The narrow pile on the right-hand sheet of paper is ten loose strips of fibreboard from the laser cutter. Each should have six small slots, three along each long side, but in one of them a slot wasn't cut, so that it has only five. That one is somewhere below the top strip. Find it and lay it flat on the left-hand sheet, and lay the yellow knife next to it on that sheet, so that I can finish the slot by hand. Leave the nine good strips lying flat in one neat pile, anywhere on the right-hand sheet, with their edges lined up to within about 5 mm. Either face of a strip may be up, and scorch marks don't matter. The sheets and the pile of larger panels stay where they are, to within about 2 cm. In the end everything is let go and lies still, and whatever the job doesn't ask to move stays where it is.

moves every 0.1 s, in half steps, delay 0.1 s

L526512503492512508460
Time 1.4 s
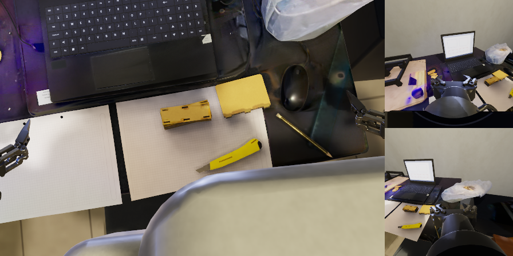C581 R577721313468558575593503537090e609653167 L417717297516556581598500480089e426676152

L554526508486524515460
L571526513485530517460
L570526510483528518466e388476549
L570524510483528518478e333426576
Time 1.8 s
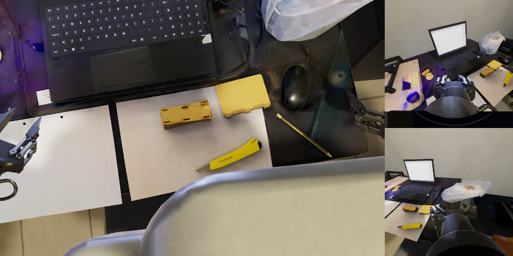C581 R577721313468558575593503537090e609653167 L427723298521566572594508465042e412673158

L572526509483530518489
L572536500480532520500
L570538500480532520500
L568536501480532520500
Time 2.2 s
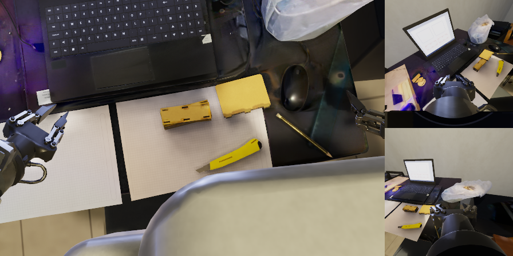C581 R577721313468558575593503537090e609653167 L441728300525577558583514446026e378650187

L563532506482532520500
L545538503481530526500e526294834
L573540505479534524500e574380791
L579538506480534522500e594444723
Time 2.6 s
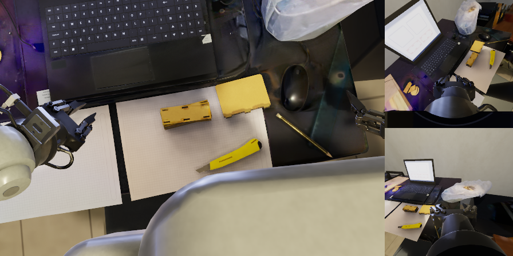C581 R577721313468558575593503537090e609653167 L453734302524587543569516429026e369617242

L570532510483530518500
L563530512485528519500
L565530513483528518500e623472630
L567530513483528518500e639466617
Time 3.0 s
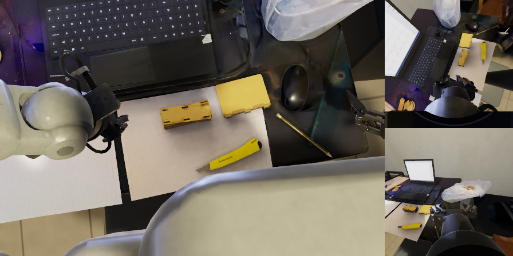C581 R577721313468558575593503537090e609653167 L467741302518595525549513414026e389609278

L563528519485530519500
L556528515485526517500
L548524515488520513500e618484554
L540520513491516510500e612476540
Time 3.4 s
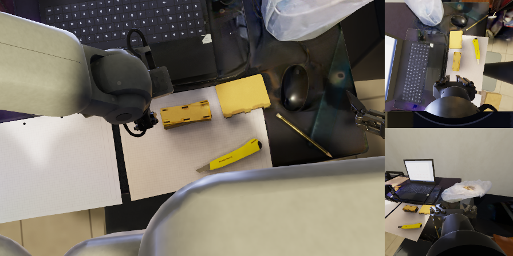C581 R577721313468558575593503537090e609653167 L479747304510599510530507405026e413606297

L519508513498510508500
L514508510497506505500
L517508505494508507500
L521510506495508505500e553496512
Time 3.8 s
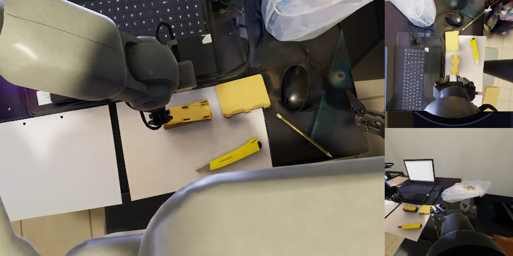C581 R577721313468558575593503537090e609653167 L484749305505600505522504403026e428603302

L518508503497508503500e547494510
L511506507499506504500
L509504504497504503500
L510504503497504503500
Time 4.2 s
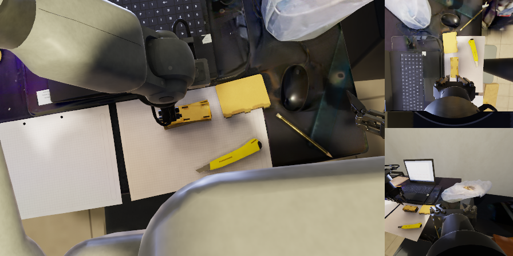C581 R577721313468558575593503537090e609653167 L487751306503600503518502402026e436603304

L512506501497504503500
L512506501497504503500
L508504502
L504502499
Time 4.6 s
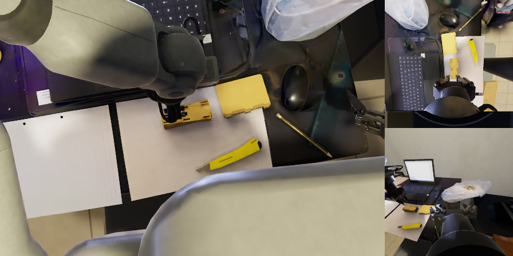C581 R577721313468558575593503537090e609653167 L489751306500600501515501401026e440604305

hold
hold
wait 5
L500506500
L499510498
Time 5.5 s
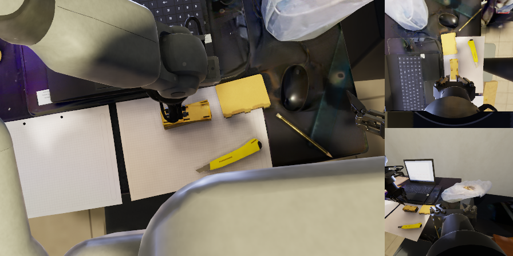C581 R577721313468558575593503537090e609653167 L490752306500600500515500401026e440604305

L499510498
L499510498
L499512498
L499512498
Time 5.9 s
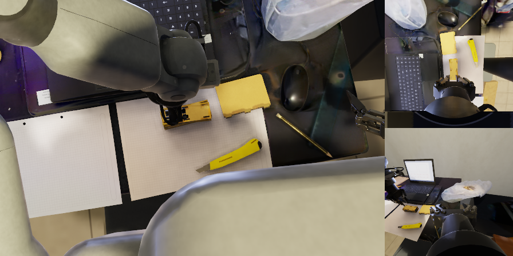C581 R577721313468558575593503537090e609653167 L489754305500600500515500401026e440606305

L501510498
L500510500
L499512498
L499512498500502500500
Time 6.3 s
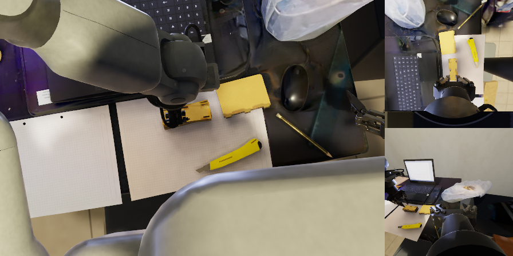C581 R577721313468558575593503537090e609653167 L489756304500600500515500401026e441608306

L499512498
L500508500
L500508500
L499510502e491516502
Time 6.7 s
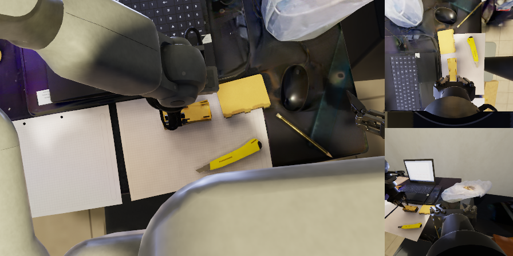C581 R577721313468558575593503537090e609653167 L489758304500600500514500401026e441610306

L499510502e489514501
L499508502
L501508502
L499508502
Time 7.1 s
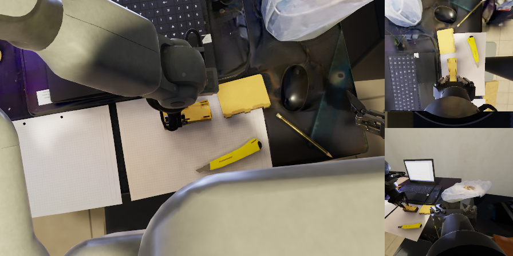C581 R577721313468558575593503537090e609653167 L489759304500600500514500401026e440612307

L500500500
hold
hold
L498496499
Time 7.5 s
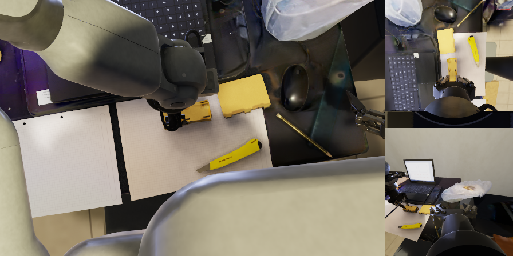C581 R577721313468558575593503537090e609653167 L489760304500600500514500401026e440612307

L498494499
L498496501
L499498504
L499498504
L499496504
L499492504
L500494506500500500524
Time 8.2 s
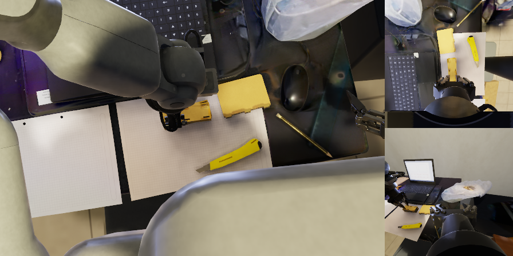C581 R577721313468558575593503537090e609653167 L489759304500600500514500401026e440611307

L500496506500500500524
L500500506500500500517
L501502504
L499506502
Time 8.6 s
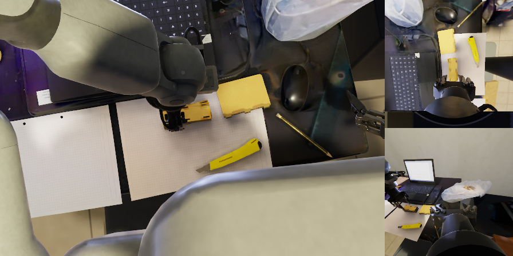C581 R577721313468558575593503537090e609653167 L489758304500600500514500401050e440611307

L500510500
L501508498
L501504498
hold
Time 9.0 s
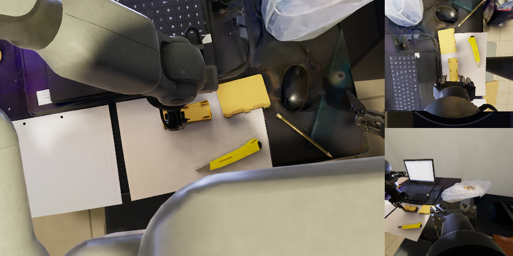C581 R577721313468558575593503537090e609653167 L489759305500600500514500401050e440612307

hold
L501502496
L502502494
L500502494500500500475
L501502496500500500475
L501502498500500500482
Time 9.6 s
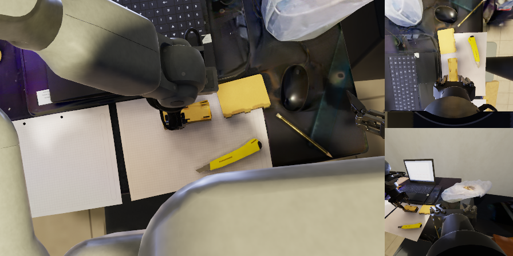C581 R577721313468558575593503537090e609653167 L489760304500600500514500401043e440612307

L501500498500500500490
L501500498500500500491
L501500498500500500491
L498492493
L497484489
L488482468
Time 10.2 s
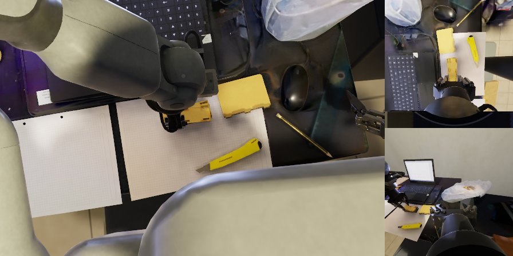C581 R577721313468558575593503537090e609653167 L489759303500600500514500401035e440612307

L479488447500498500490
L475502431
L477510438500498500490
L481512445
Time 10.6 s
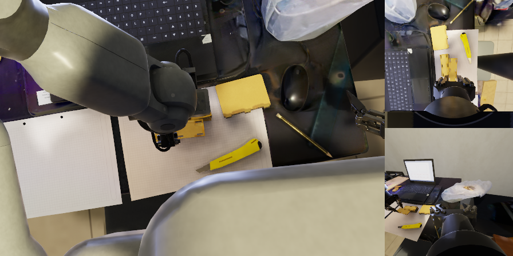C581 R577721313468558575593503537090e609653167 L485758293500600501515501401035e437611306

L485508455
L490516475
L493522488
L495522495e491526504
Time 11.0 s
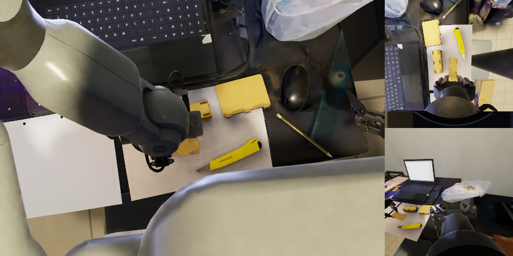C581 R577721313468558575593503537090e609653167 L483761286500600500515500401035e435614307

L498516499e489522501
L499512498
L499510502
L498510501
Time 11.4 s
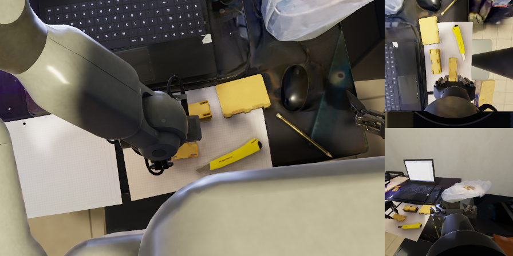C581 R577721313468558575593503537090e609653167 L482764285500600500515500401035e435619307

L497512503
L499512502
L499510502
L499504502
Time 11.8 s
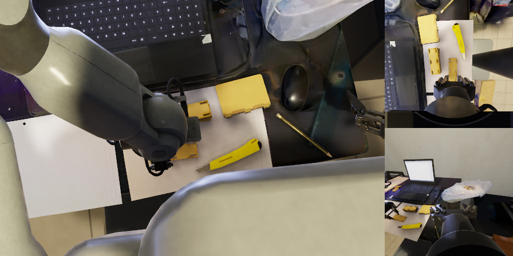C581 R577721313468558575593503537090e609653167 L482766284500600500515500401035e435620308

hold
hold
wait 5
L499500502500498500516
L499500502500498500516
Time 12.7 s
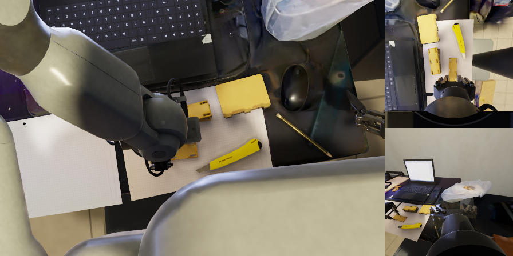C581 R577721313468558575593503537090e609653167 L482767285500600500516500401036e435621308

L501488502500498500513
L501476502
L508460519
L511450530500496500500
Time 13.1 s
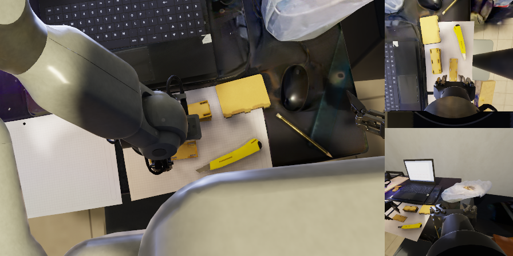C581 R577721313468558575593503537090e609653167 L482764286500600500516500401050e434618307

L520466551501492498500
L521486555500492500500
L518496557502492501500
L517498544500494500500
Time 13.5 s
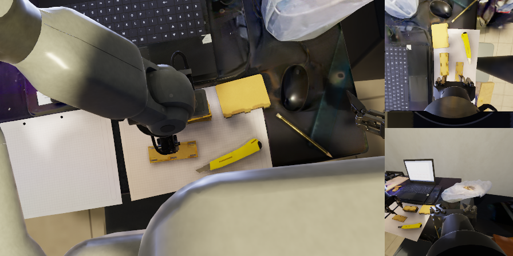C581 R577721313468558575593503537090e609653167 L486758294500600500521500402050e434613306

L508498523
L507500520e516490500
L508502519500496500500e518492501
L506500524
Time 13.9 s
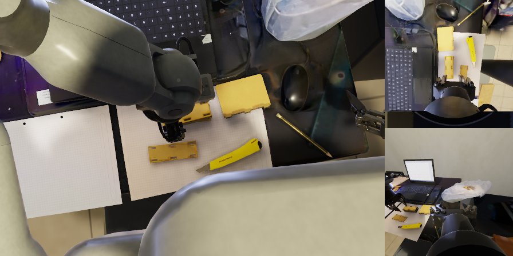C581 R577721313468558575593503537090e609653167 L488758299500600499523499403050e436613306

L506500518
L505500514
L503500511500498500500
L503506505
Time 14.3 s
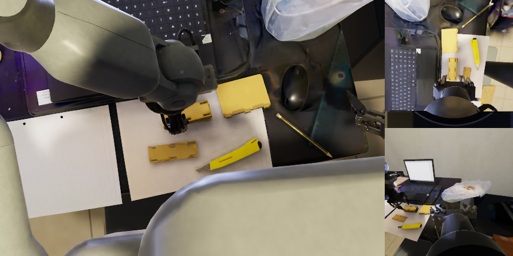C581 R577721313468558575593503537090e609653167 L489759303500600500525500403050e438612307

L502510501
L502512499
L501508498
L501504496
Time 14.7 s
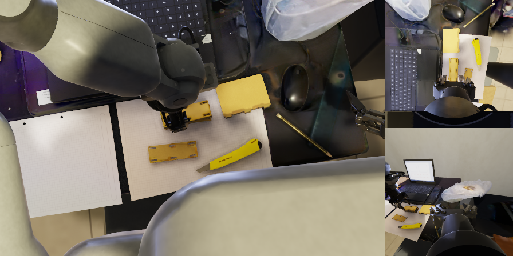C581 R577721313468558575593503537090e609653167 L489760304500600500525500403050e438613307

hold
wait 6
L499500496
L499500496500500500475
L501500498500500500475
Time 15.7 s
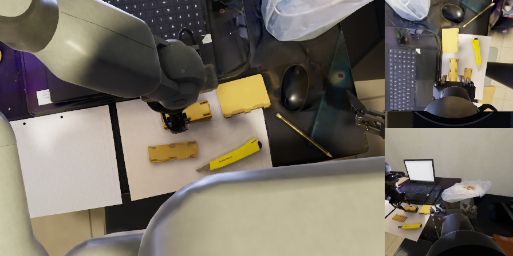C581 R577721313468558575593503537090e609653167 L489760304500600500526500403050e438614307

L500500500500500500482
L500500500500500500491
L500500500500500500491
L500500500500500500491
L497492495
L496482491500502500490
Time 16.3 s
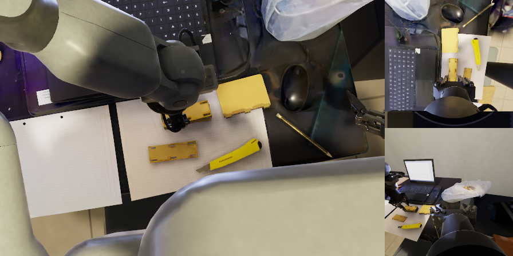C581 R577721313468558575593503537090e609653167 L489760303500600500525500403035e438614307

L487482470500506500490
L480488451502508501490
L476500436500508500490
L477504440498508499490
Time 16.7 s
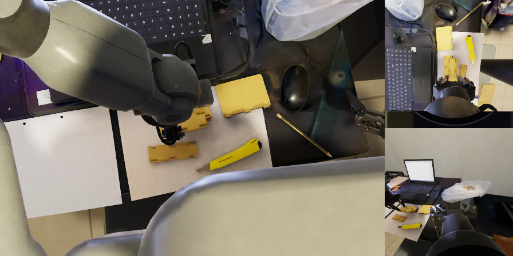C581 R577721313468558575593503537090e609653167 L487758296500600501522500402035e436612306

L480506451498508501490
L484506460
L490514475
L494518484500502500490
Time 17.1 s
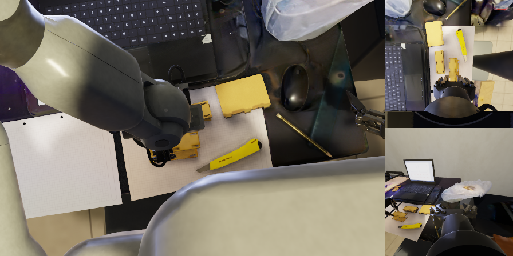C581 R577721313468558575593503537090e609653167 L483760287500600500517500402035e435613306

L496518493
L497516495e489522501
L497514497e487522501
L499510498
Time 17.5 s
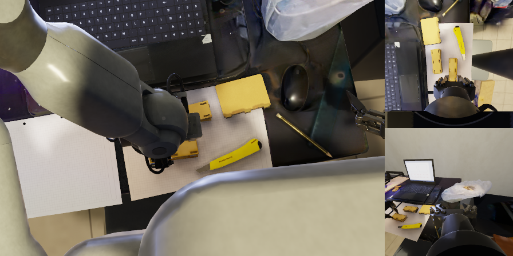C581 R577721313468558575593503537090e609653167 L483763285500600500517500401035e435617307

L499508502
L499510504
L498512501
L499508502
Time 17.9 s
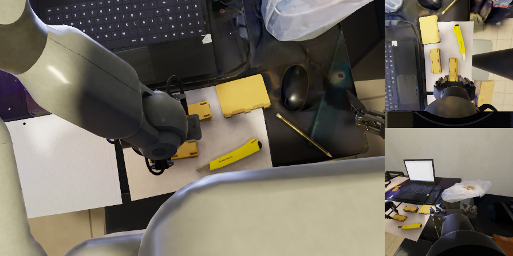C581 R577721313468558575593503537090e609653167 L482765285500600500517500401035e434619307

hold
hold
hold
hold
L499500502500502500517
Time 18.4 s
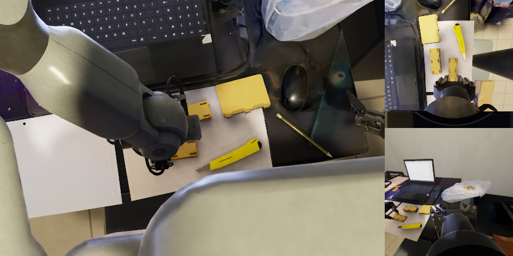C581 R577721313468558575593503537090e609653167 L482766285500600500517500401035e435620307

L499500502500502500517
L500488500500500500513
L499478502
L507466520500498500500
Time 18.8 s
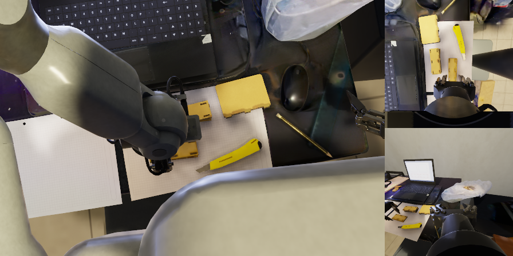C581 R577721313468558575593503537090e609653167 L482765285500600500516500401050e435619307

L513460537500494500500
L520474557502492499500
L519490561502494499500
L517498554502494501500
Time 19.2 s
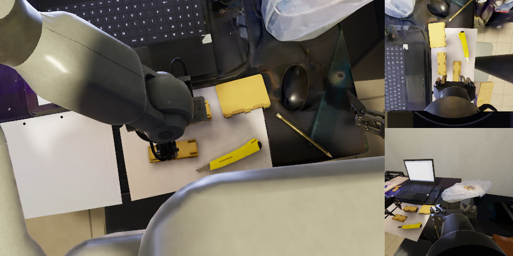C581 R577721313468558575593503537090e609653167 L485759292500600499520499402050e434614306

L515496545502494501500
L508498525
L505500520
L508502519500498500500e518492503
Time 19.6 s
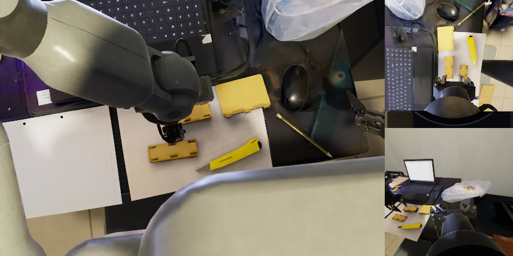C581 R577721313468558575593503537090e609653167 L488759299500600500524500403050e435614306

L507502520e518494503
L503500519
L502500517
L503500513499498502500
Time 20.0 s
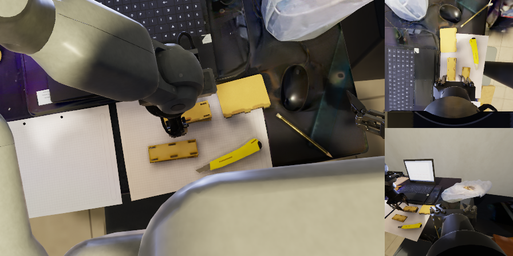C581 R577721313468558575593503537090e609653167 L489760302501600500525500403050e438613307

L502504509
L503508503
L501510498
L498508499
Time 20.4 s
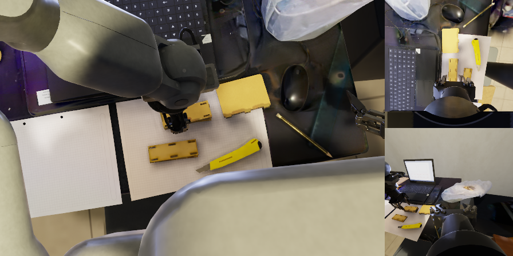C581 R577721313468558575593503537090e609653167 L489760303500600500526500403050e439614307

hold
hold
hold
hold
L501500498501500498474
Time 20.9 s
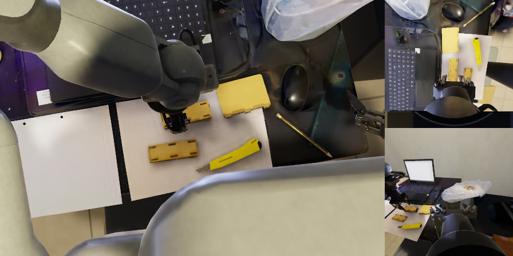C581 R577721313468558575593503537090e609653167 L489761304500600500526500403050e439614307

L501500498500500500474
L498500499500500500482
L499500502500500500490
L500500500500500500490
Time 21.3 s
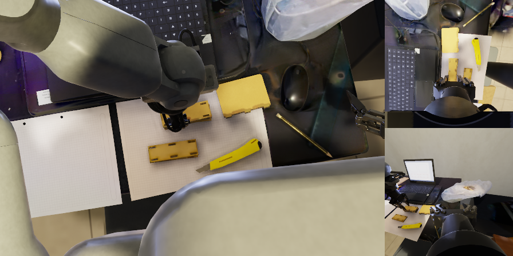C581 R577721313468558575593503537090e609653167 L489761303500600500525500403035e439614307

L500500500500500500490
L499492496
L496482491
L489482470500504500490
L482488452502508501490
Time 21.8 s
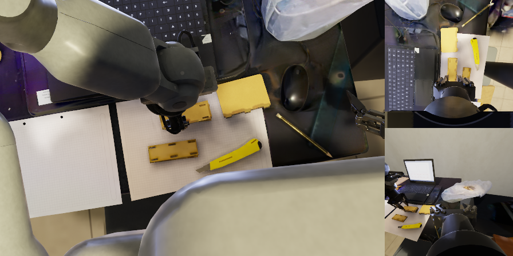C581 R577721313468558575593503537090e609653167 L489760302500600499526499403035e438614307

L479498439500510500490
L478500442498508499490
L481502454500506500490
L485502461500506500490
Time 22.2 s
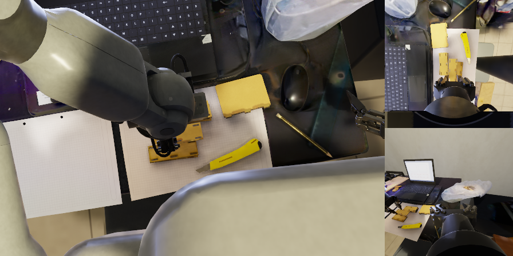C581 R577721313468558575593503537090e609653167 L485759292500600500520500402035e436612306

L494502476
L495508486
L496514491
L497516489
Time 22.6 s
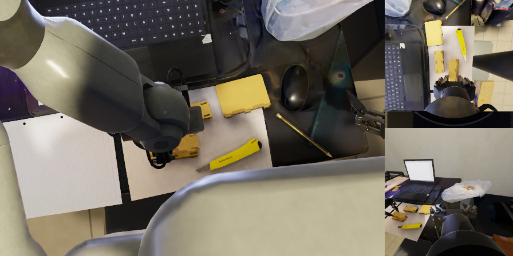C581 R577721313468558575593503537090e609653167 L483760287500600500518500402035e435614307

L498514491500502500490e491522502
L498512493e489520501
L499508496
L500508500
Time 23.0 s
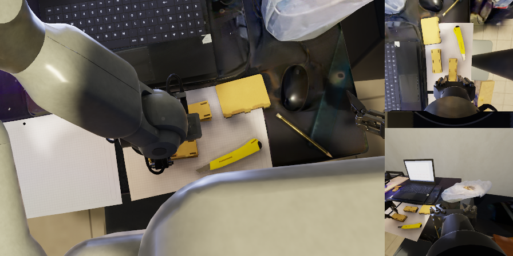C581 R577721313468558575593503537090e609653167 L483763285500600500517500401035e434617307

L499510502
L499512502
L501506502
hold
